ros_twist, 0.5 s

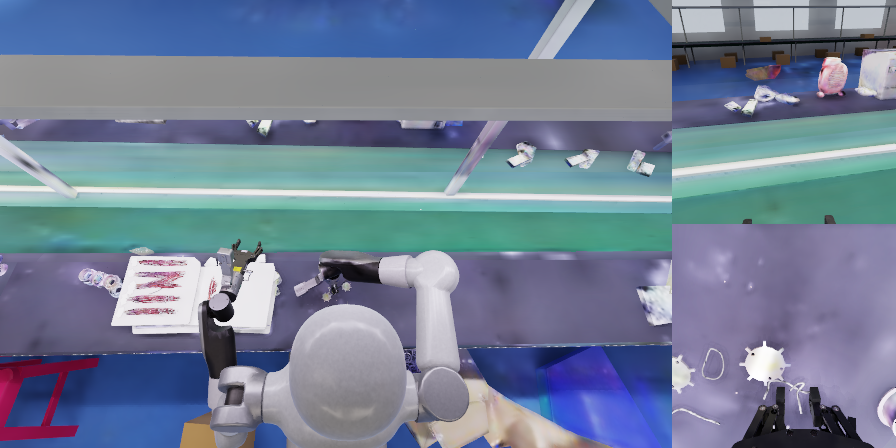R 366 15 13, 1 0 -100, 93 37 1, 23. L 467 321 228, 95 -13 -28, -13 -99 0, 69. Camera 54 23 1224, 45 -2 -89, 0 -100 2

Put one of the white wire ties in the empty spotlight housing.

right_twist: {linear: {x: 0.000, y: 0.001, z: -0.003}, angular: {x: 0.00, y: 0.00, z: 0.01}}
right_gripper: {position: 0.013}
left_twist: {linear: {x: 0.000, y: 0.000, z: 0.000}, angular: {x: 0.00, y: 0.00, z: 0.00}}
left_gripper: {position: 0.069}
